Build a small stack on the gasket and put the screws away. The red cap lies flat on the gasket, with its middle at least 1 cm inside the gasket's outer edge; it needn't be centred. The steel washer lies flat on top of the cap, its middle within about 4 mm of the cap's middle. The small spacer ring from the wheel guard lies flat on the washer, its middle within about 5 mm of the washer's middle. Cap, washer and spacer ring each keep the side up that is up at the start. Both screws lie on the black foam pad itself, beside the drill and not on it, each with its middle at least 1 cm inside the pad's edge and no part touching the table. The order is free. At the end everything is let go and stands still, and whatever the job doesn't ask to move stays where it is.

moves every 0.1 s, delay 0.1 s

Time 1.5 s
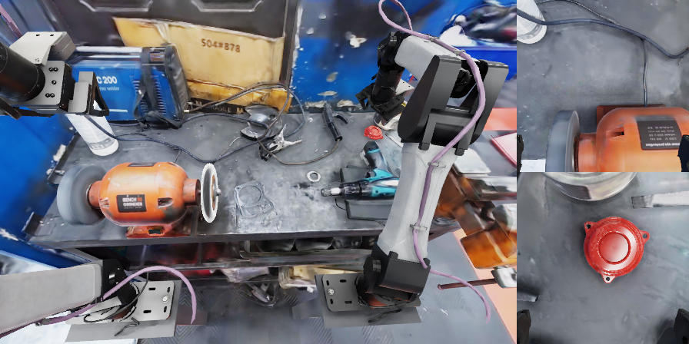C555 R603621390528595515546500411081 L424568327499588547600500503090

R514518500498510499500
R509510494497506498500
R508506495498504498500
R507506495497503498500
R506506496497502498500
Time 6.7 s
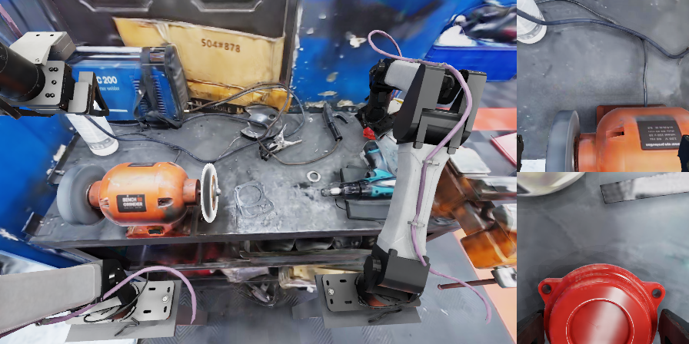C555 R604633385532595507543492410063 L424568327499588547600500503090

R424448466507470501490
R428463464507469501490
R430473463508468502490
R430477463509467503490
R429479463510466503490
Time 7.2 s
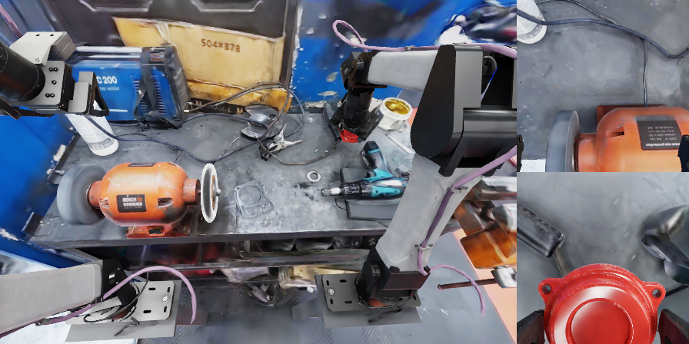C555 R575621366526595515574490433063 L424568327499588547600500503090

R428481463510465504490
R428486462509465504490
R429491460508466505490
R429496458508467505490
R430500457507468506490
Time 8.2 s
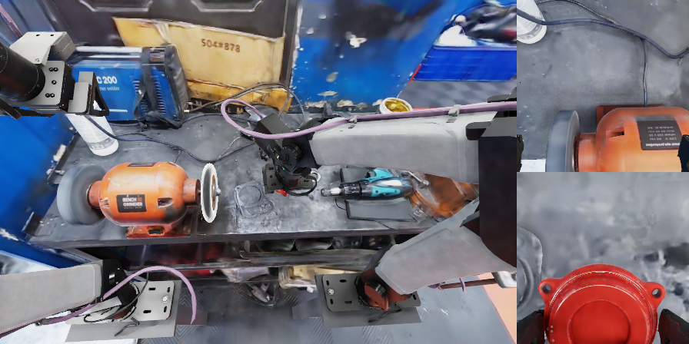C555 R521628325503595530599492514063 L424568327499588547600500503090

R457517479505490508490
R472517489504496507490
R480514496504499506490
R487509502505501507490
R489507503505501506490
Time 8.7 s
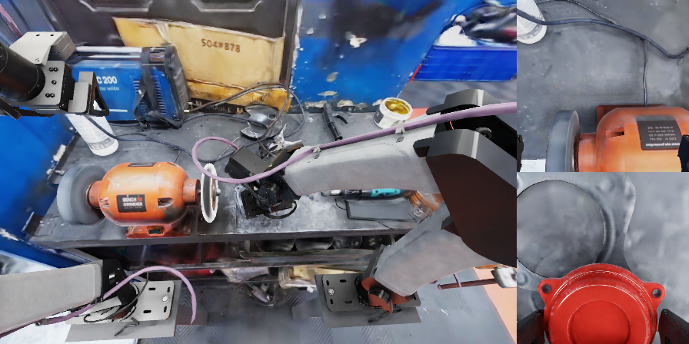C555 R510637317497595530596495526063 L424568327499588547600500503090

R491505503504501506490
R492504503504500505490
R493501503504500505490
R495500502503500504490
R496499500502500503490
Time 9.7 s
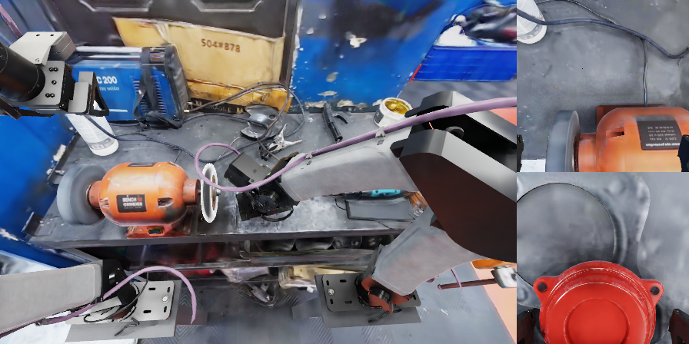C555 R508640318495594533597497525076 L424568327499588547600500503090

R497497500
R497496501
R497496501
R497496501
R498496501
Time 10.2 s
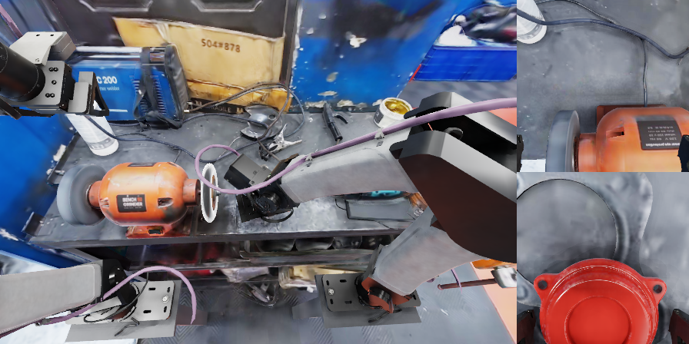C555 R508641317494594534597497525076 L424568327499588547600500503090

R498497500
hold
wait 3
R501494499
R501487499
R501472500499498499500
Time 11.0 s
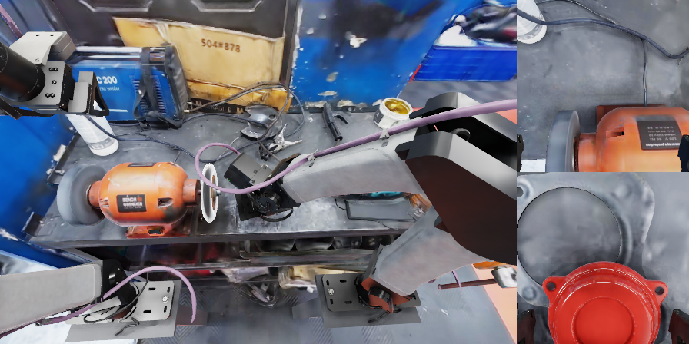C555 R507639318492594534597499526076 L424568327499588547600500503090

R501459502498496499500
R508448512496491498496
R519445520493487497500
R540457534490482494479
R553469540488477491481
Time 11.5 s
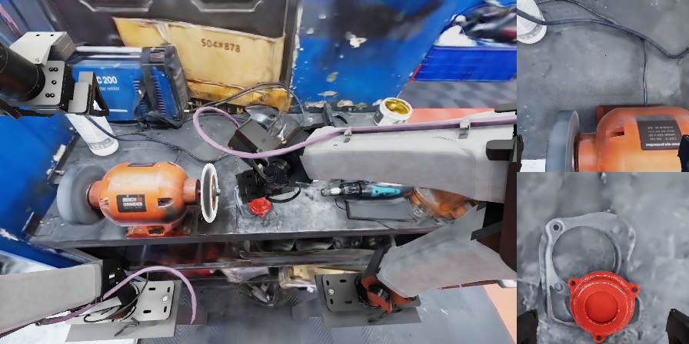C555 R508621323487593533595502531068 L424568327499588547600500503090

R561484543486470490472
R560492543485465490482
R559502543483462489473
R558506542483460489482
R558508541484460490489
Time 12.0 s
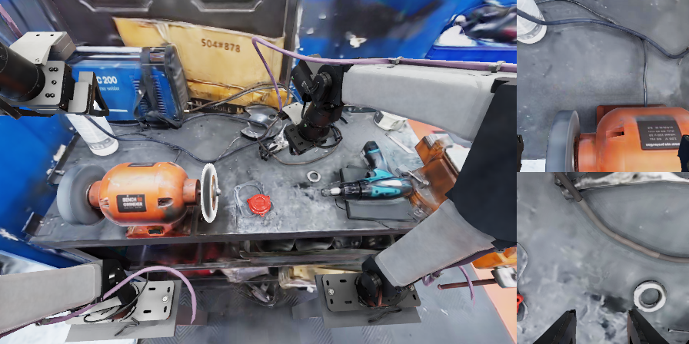C555 R534613347491598519584497554024 L424568327499588547600500503090

R559510541485462490500
R556518536486466491500
R553525532487469492500
R542533520488475493500
R532537512490480494500
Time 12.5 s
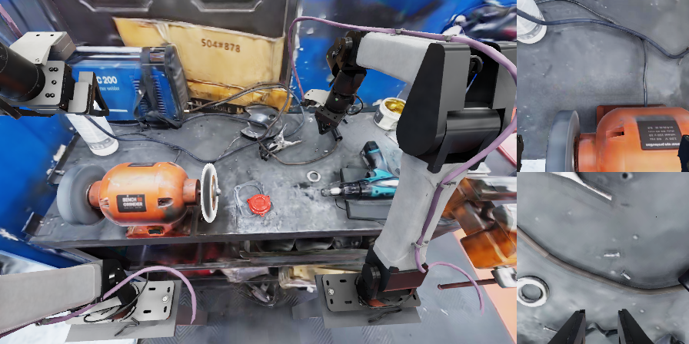C555 R556617368498600507560495580018 L424568327499588547600500503090

R519533502492486496500
R511527499494491497500
R507518500496495499500
R505515499496497499500
R505515496495499499500
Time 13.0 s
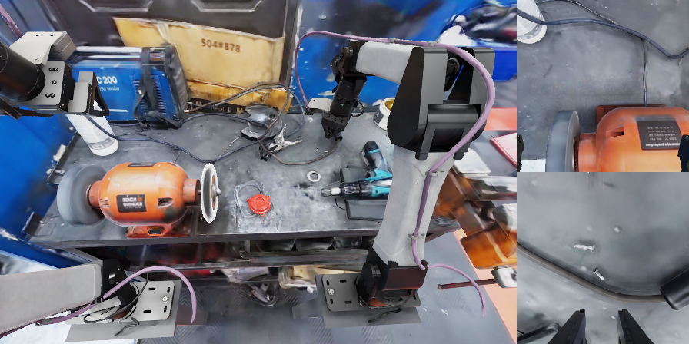C555 R561624371501600503548496588018 L424568327499588547600500503090

R504514496495499499500
R505514495495500500500
R505514495495500500500
R503512495495500500500
R503507496496500500500
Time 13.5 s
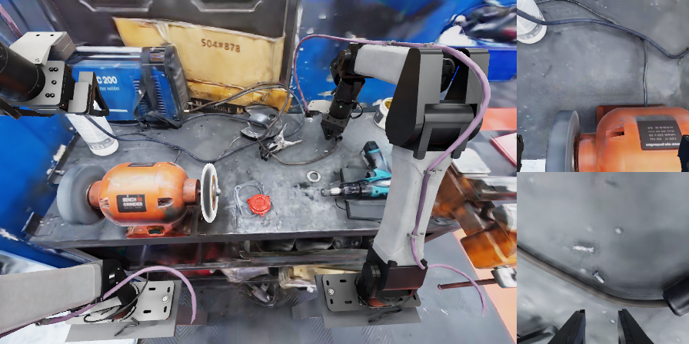C555 R562626371502600502547498588018 L424568327499588547600500503090

R502502497
R502498498
R501497499
R500497500
R499497501
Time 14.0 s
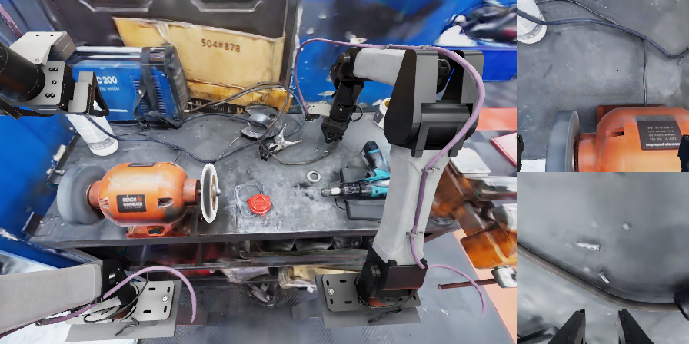C555 R562628370502600498547501588018 L424568327499588547600500503090

R499497502
R499498501
hold
hold
hold
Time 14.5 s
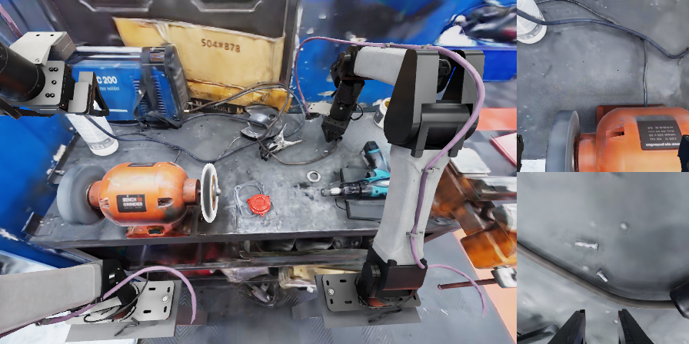C555 R562627370502600499547500588018 L424568327499588547600500503090

R499505500
R499510500
R498521500
R497532499
R497534499
R497531501
R498523504
R498520505
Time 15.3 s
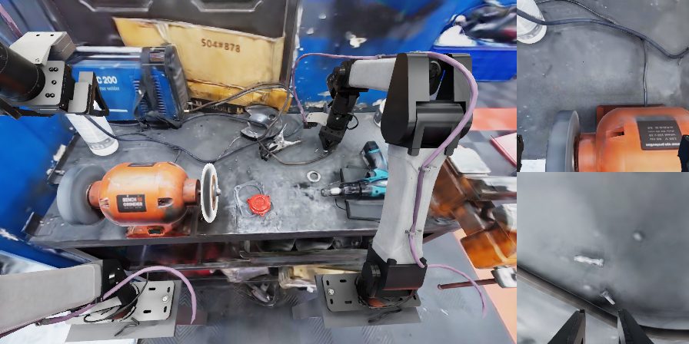C555 R562636369502600497547502588018 L424568327499588547600500503090

R498518503
R498518501
R498514500
R498511500
R498508500
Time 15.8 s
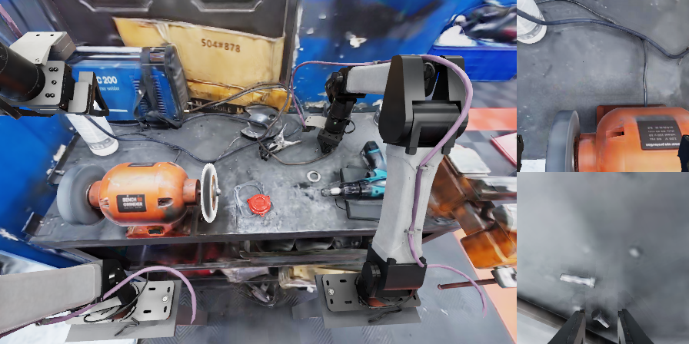C555 R562640370502600499547500588018 L424568327499588547600500503090

R498507499
R498507498
R498507498
R498507498
R498505499
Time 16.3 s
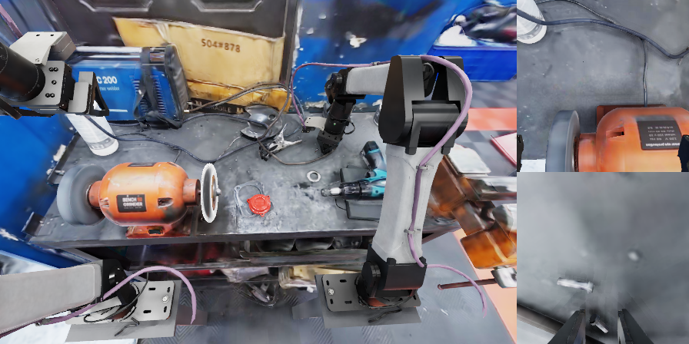C555 R562641370502600499547500588018 L424568327499588547600500503090

R498502499
R499501498
R499501498
R499501498
R499501498
R499501498
R499501498
R499501498
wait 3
R499501499500500500482
R499501498500500500482
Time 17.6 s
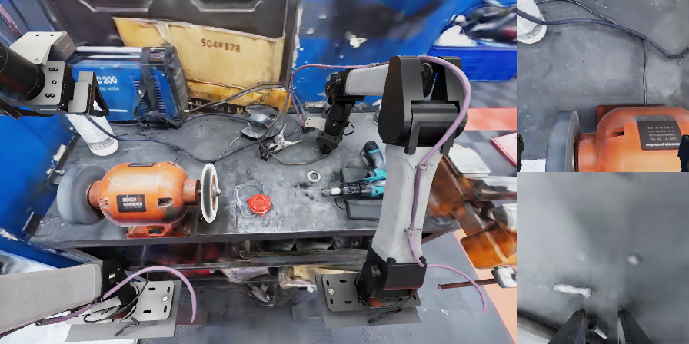C555 R562642371502600499547500588012 L424568327499588547600500503090

R499501498499500500494
R499501498499500500494
R499501498499500500494
R499501498
R499501498
R499501498
R499501498
R499501498
R499501498
R499501498
R499501498
R499501498
R500501498
R500501498
R500500498
R500501498
R500494498
R500488498
R502474495499503500494
R505461493499506500494
R517446487502517500494
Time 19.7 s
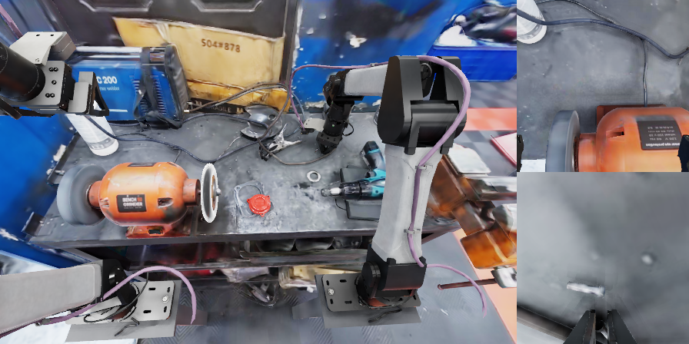C555 R562642368502600496548502588006 L424568327499588547600500503090

R529431480504526500494
R541435469506534499494
R552449461507539499494
R549480462506536499494
R541502471506532499495
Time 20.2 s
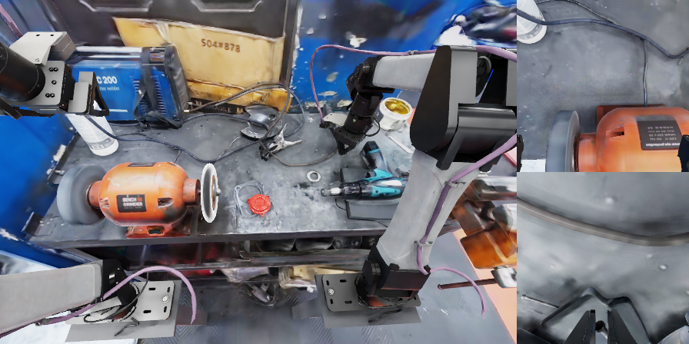C555 R572628354501600493573504568006 L424568327499588547600500503090

R527513492508523498495
R518515509511517498495
R513507522513511497495
R512503524513507498495
R511502522511504498495
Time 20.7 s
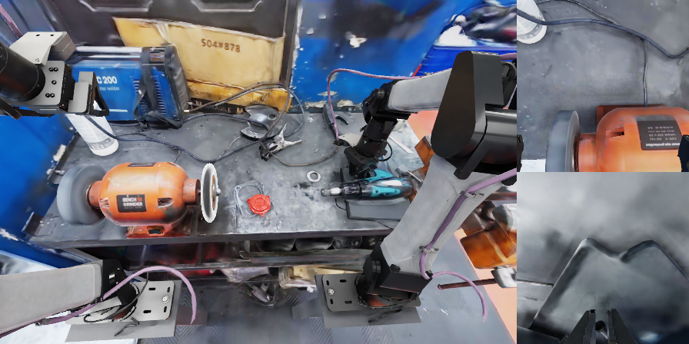C555 R578636343500599490587505548006 L424568327499588547600500503090

R510504518509503498495
R510504516508503498495
R510502516507503498495
R510498516507502498495
R510498516507502498495
